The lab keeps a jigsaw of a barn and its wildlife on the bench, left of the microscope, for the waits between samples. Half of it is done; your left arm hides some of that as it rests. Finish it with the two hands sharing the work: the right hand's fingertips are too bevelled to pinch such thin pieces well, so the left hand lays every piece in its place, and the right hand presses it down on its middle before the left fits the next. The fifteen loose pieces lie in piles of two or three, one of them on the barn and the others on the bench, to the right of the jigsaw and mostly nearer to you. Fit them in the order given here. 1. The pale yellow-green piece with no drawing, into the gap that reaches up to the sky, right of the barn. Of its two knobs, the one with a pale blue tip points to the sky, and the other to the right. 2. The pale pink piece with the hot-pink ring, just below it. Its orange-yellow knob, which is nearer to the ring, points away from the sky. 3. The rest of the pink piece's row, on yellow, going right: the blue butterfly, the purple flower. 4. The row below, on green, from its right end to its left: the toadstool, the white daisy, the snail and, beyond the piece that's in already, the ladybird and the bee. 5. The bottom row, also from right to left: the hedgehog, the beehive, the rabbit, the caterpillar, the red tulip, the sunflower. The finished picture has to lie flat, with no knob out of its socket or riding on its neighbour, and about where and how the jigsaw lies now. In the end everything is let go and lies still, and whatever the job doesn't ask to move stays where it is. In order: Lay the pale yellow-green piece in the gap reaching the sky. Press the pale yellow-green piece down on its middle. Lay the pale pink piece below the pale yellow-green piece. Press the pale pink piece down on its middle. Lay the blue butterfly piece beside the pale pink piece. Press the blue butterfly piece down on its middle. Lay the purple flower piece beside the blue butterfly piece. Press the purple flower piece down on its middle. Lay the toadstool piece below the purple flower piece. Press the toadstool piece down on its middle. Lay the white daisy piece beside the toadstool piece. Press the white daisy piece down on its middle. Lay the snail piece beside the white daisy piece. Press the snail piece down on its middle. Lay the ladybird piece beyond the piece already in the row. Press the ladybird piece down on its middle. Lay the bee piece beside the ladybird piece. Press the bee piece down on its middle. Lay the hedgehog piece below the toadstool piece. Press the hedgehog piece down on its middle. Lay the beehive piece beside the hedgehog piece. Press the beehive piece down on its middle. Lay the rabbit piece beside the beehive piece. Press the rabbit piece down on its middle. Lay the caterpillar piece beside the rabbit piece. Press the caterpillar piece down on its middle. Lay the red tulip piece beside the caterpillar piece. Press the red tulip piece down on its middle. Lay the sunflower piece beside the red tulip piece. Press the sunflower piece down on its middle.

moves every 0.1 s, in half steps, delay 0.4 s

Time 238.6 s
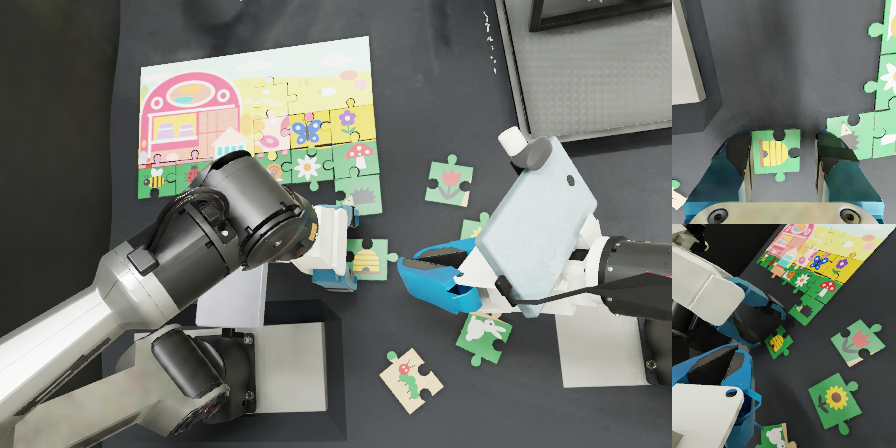C575 R491650273419556520551550569000 L472671280505600506506494600056

L500506497
L500504497
L501502498499498502500
hold
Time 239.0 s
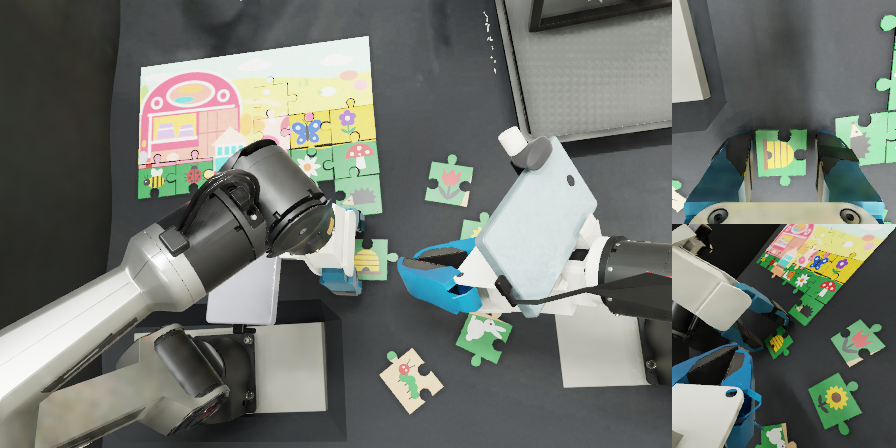C575 R491650273419556520551550569000 L473673279502600501506499600056

hold
hold
L497500500499498502484
L497500500499500502483
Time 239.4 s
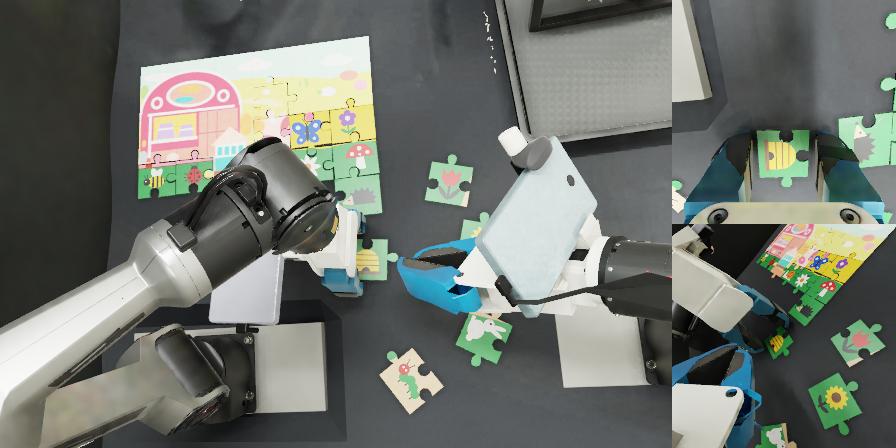C575 R491650273419556520551550569000 L473673278501600500506500600056

L498500499500500500490
L500500500500500500495
L499500502500500500495
L500500500500500500495
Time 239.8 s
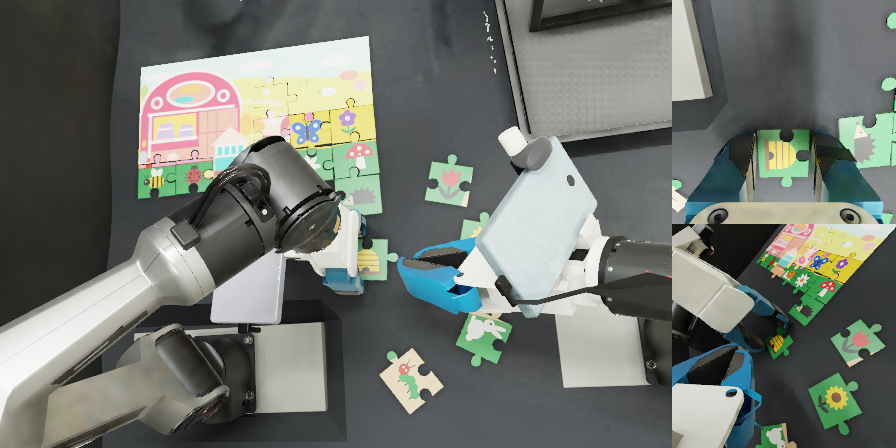C575 R491650273419556520551550569000 L473673278501600500505500600048

L502498501501500498505
L502494501
L505484504506500492500
L509472508509500489500
L509458518514496483500
L505450525517492480500
L497452534515486482500
L488462542513482487500
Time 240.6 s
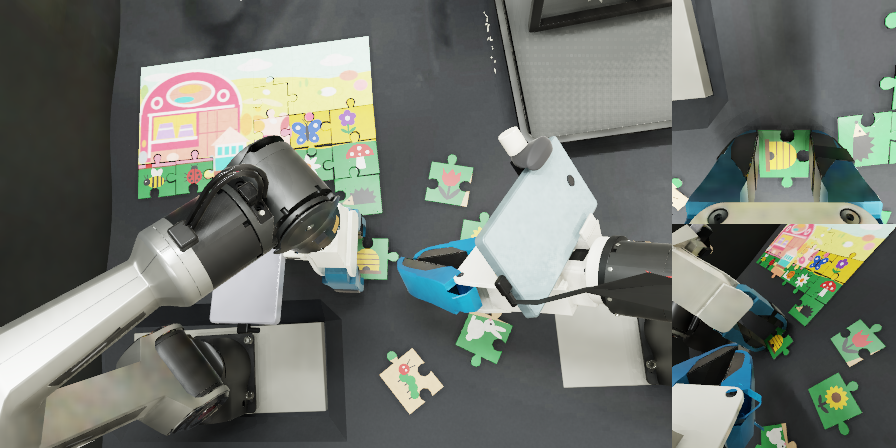C575 R491650273419556520551550569000 L474672279502600501505499600045

L485474540509482492500
L485480534508484494500
L488486524505490497500
L494490516504496498500
